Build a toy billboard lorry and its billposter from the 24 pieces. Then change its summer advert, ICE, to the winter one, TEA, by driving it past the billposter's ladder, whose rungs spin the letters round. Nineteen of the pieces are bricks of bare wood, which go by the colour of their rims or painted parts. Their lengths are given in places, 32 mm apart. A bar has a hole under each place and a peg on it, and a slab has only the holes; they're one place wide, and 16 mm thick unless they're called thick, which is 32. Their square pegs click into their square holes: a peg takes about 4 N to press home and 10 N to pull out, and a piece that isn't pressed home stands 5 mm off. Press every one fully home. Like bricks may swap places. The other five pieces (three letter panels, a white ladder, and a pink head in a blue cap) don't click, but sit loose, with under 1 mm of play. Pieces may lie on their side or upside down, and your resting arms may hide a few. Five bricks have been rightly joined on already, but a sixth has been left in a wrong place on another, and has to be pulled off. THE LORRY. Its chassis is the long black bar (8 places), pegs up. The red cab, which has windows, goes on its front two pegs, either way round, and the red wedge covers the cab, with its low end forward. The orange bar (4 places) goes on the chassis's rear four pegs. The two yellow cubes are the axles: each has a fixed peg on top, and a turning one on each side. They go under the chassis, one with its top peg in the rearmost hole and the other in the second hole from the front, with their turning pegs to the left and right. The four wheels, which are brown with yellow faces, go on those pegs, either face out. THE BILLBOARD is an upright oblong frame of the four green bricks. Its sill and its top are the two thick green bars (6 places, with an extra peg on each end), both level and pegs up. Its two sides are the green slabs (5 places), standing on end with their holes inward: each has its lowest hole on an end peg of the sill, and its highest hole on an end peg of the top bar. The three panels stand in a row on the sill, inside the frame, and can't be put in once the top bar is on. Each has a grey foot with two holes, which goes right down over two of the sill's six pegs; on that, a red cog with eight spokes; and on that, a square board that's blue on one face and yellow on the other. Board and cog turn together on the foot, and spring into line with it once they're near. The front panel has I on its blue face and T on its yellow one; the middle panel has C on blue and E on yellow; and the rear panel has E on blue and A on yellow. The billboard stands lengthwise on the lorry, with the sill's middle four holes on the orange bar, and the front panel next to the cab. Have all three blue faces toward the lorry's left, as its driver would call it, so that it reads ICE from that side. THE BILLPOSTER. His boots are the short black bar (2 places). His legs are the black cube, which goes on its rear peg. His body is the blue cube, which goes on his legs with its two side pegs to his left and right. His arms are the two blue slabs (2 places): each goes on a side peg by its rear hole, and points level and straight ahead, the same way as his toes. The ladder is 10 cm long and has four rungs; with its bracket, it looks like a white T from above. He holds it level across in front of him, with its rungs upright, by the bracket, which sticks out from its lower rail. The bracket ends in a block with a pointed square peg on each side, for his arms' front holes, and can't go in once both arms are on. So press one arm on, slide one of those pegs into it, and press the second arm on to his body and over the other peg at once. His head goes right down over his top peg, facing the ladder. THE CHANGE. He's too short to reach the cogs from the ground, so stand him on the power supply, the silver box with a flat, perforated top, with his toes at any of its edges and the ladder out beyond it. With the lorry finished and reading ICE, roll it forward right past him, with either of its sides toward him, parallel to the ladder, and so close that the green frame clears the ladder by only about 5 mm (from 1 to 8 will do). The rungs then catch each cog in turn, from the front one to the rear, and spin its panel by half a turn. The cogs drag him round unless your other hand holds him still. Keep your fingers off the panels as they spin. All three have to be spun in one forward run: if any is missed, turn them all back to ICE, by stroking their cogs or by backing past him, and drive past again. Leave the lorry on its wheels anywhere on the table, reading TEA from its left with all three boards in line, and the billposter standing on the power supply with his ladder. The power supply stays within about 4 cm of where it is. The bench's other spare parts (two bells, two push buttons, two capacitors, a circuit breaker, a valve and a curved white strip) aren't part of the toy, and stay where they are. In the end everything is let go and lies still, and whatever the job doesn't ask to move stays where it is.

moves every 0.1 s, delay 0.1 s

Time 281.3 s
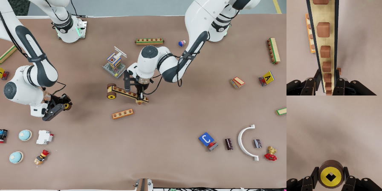C570 R381744326524597511423525441052e353609414 L486738336482596480488518598031e583621413

R542481515500488487490 L492487500510478516490
R542480515500488487490 L492487499510477516490
R542480515500488487490 L492487499511477516490
R542479515500488487490 L492487498511477515490
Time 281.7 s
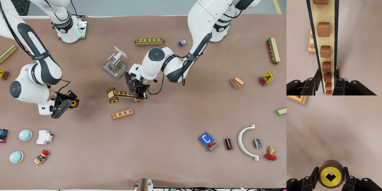C570 R392742329530594514433531433052e354609415 L484738339472595486465504594031e585621412

R542479515499487487490 L492487498512478515490
R542479515499488486490 L492486498512478515490
R542479515499488486490 L492486497513478515490
R541479515499488486490 L492487497513478514490
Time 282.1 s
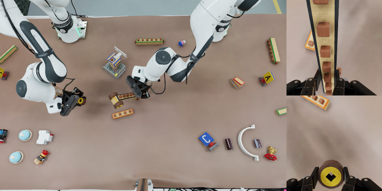C570 R405740333538591517445536425052e355608415 L483738341462592491444484581031e588620410

R541479514498488486490 L491487496514478514490
R542479514498488486490 L490487495514478514490
R543479513498489486490 L490488495515479514490
R543479513498489486490 L489489494515479513490
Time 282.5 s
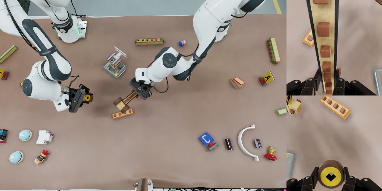C570 R417737336543588519457539418052e356608415 L482737344453588496431466564031e591620409

R543479512498489485490 L489491493516479513490
R543480512498489485490 L487491492516479514490
R543481511498489485490 L487492492517479514490
R544481511498489484490 L487492491518479514490
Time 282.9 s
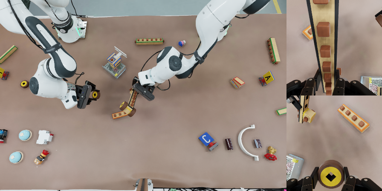C570 R426734340548585521468539414052e357608416 L481736346447585500425452545031e594620407

R545481510498489484490 L487492490518479513490
R545482509497490484490 L487491490518480513490
R546482507497490483490 L487491490519480513490
R545482505497491484490 L487491490519481512490
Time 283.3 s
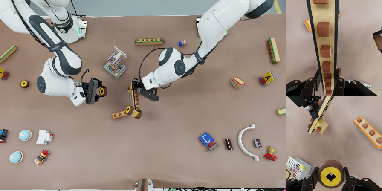C570 R439732345554581525483539410052e358609415 L480736348438578505424438517031e598623403

R542483502497492484490 L488491488517483511490
R537483498497494486490 L489490487514485510490
R532487495497496487490 L488489487515485510490
R527491493498498489490 L488489487515485510490
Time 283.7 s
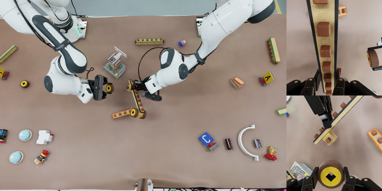C570 R447731349557578527493538408052e358610413 L479737350432573509427432495031e601625400

R523493492499500490490 L489489486513487509490
R521493492499500491490 L488487484510490508490
R520492492499500492490 L487485482507492507490
R521492492499500492490 L485482481505493507490
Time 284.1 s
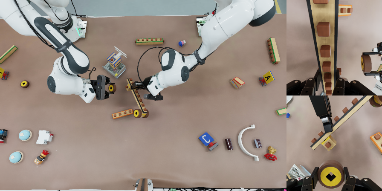C570 R449733349558577527494538408052e358611412 L478737351429570510430431482031e603626399

R521491493499500492490 L483480480505494507490
R521492493499500492490 L482480479504494507490
R520491493500500492490 L484482479503495506490
R518490492500500493490 L486485480503496506490
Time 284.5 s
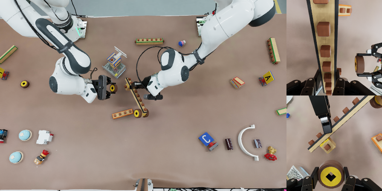C570 R451734350559576527495537407052e358612411 L476735350428568510431431477031e603627399

R516488491500500493490 L488487481502497506490
R516487490499501493490 L488488482502498506490
R515487489499501493490 L488488482501498506490
R515487490499501493490 L488487482501498506490
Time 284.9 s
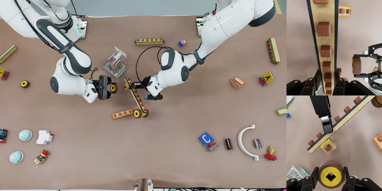C570 R452734350559576527495538407052e358612411 L476734350427568510432431475031e603627398

R513489491499500494490 L490488482501498505490
R508493494500500496490 L493491486500499504490
R504496497 L497494490
L499497496
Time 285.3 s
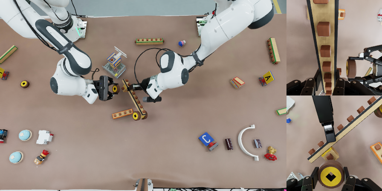C570 R455731347563573526496537407052e358613410 L473731346424565510436429472031e603629397

R499499502
R498499502 L501500502
R498499502 L501500502
R498499502 L502500502
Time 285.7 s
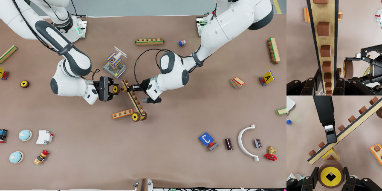C570 R456732347563573526496537407052e358613409 L473731345424564510436428473031e603629397

R498499503 L502501502
R498499502 L502501502
R498499502 L502501502
R498500501 L502501502
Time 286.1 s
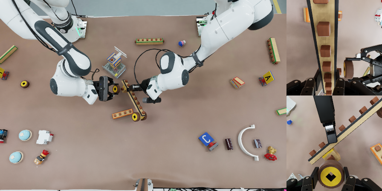C570 R455731347564572527496538407052e358613409 L473731345424564510436428473031e603629397

L502501502
L502501501
L502500501
hold
hold
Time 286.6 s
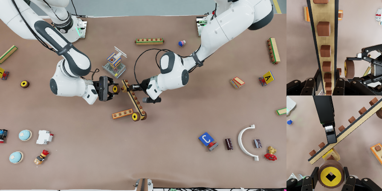C570 R455731347564572527496538407052e358613409 L473731345424564510436428473031e603629397

hold
L502499499
hold
hold
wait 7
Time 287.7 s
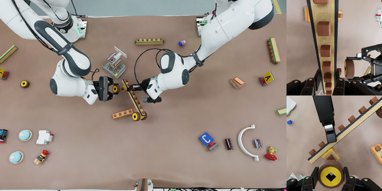C570 R455731347563572527496538407052e358613409 L473731346424564510436428473031e603629397

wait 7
R504498499502502501490
R508496499504504501490
R511494499505506502490
R513493498506507502490
R516493498506507502490
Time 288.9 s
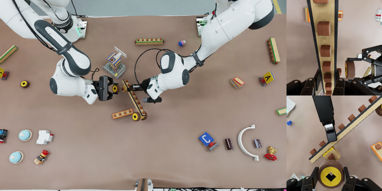C570 R455731348563573527493540409052e358613410 L473731345424564510436428473031e603629397

R518494497505506502490
R519494496505506502490
R517495495504505501490
R513497494503504500490
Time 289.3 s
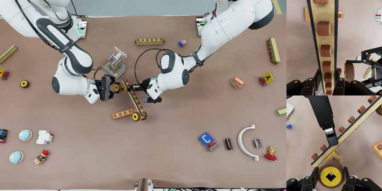C570 R458730349562573527489543411052e359612410 L473731345424564510436428473031e603629397

R510498493502504500490
R508498493502503500490
R508498493502503500490
R509498494502503500490
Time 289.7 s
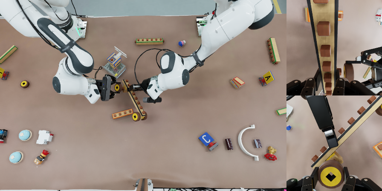C570 R458730348562573527487544411052e360613410 L473731345424564510436428473031e603629397

R509498495
R508499497
R505500498
R503501499
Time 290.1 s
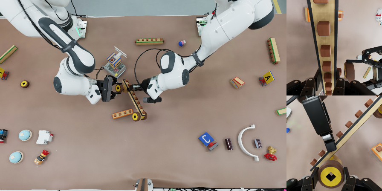C570 R460729347562574527485544411052e361613410 L473731346424564510436428473031e603629397

R501502499
R501502499
hold
hold
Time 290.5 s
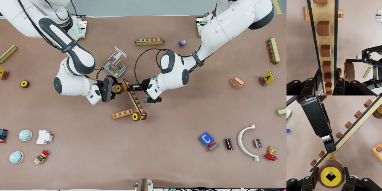C570 R460729347563573527485545412052e361613410 L473731346424564510436428473031e603629397

hold
hold
hold
hold
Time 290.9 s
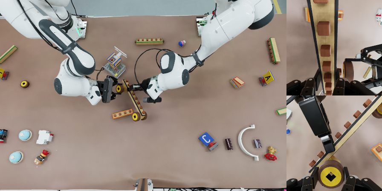C570 R461729347563573527485546412052e361614409 L473731346424564510436428473031e603629397

hold
hold
R501500502
R502502502
R502502502
R501502502
R501502502
R501502501
R501502501
R501502501
R500502501
R500502501
hold
R500501500
R499501499
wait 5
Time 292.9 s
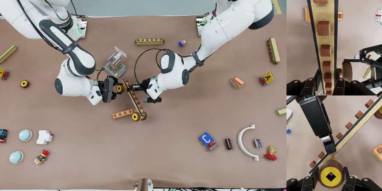C570 R461730347563572527486545412052e361614409 L473731345424564509436428473031e603629397

R500502500
R501503500
R501503500
R501502500
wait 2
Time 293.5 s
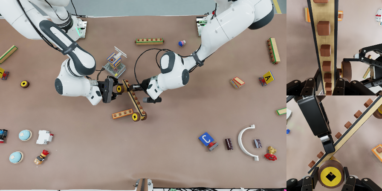C570 R461730347563572527486545412052e361614409 L473731345424564509436428473031e603629397

R502501501
R502502501
R502502501
hold
hold
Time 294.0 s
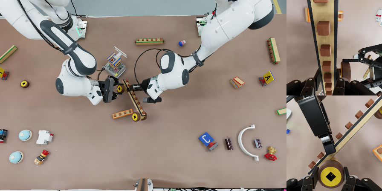C570 R462730347563573527486545412052e362614408 L473731345424564509436428473031e603629397

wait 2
R500501501 L499500501
R501501501
R501502501
R503503501500500498490 L498498499
R504504502501499497490 L497496498
R505505503500500496490 L496494498500500501490
R506505505500502495490 L494491497
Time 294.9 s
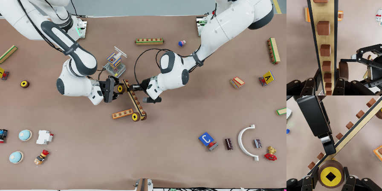C570 R463732348564572527487545412052e362615408 L473731345424565509436428473031e602629397

R506505507500501498490 L492488496500499502490
R506505509500500502490 L490486496
R505506510501498505490 L488484496499499503490
R505507510502496507490 L487482495499499503490
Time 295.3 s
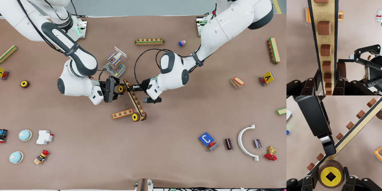C570 R464733348565571526486545412052e362615407 L473732345424565509436428473031e602629397

R506507511503496505490 L486480495499499504490
R507507512504496503490 L484478494499499504490
R507506512504498499490 L484477494499499504490
R508505512504499496490 L484477494499499505490
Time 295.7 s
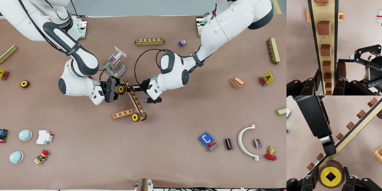C570 R464733348564572526486544411052e362616407 L473732345424565509435429473031e602629397

R508505512503500496490 L484477494499499505490
R508505513502501497490 L484477494499499505490
R507505513501499500490 L484477494499499505490
R506506513501497504490 L484477494499499505490
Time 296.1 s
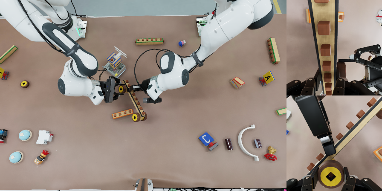C570 R464733347565571526486545412052e362616407 L473732345424565509435429473031e602629397

R506507513502496505490 L484477494499499504490
R506507513503495506490 L484477495499499504490
R504504509503496503490 L489484497500500503490
R502500505503498500490 L494491500500500502490
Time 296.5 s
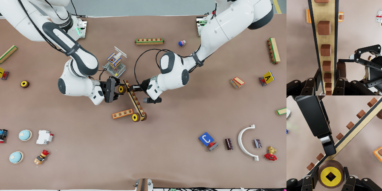C570 R464733347564572526486544411052e362616407 L473732345424565509436429473031e602629397

R499498502502500498490 L498497502500501501490
R498496500501501497490 L502502505500501500490
R496494498500502496490 L504506506501501499490
R495493498499502498490 L506509507
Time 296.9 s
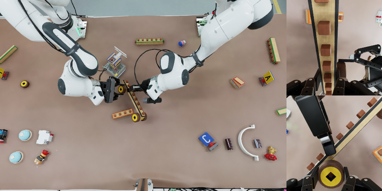C570 R464733347565572526486545412052e362616407 L473731344424565509436428473031e602629397

R494492498498502500490 L508512509501502498490
R495493497499501502490 L508512509
R495493497500500503490 L508512509
R495494498 L506509508
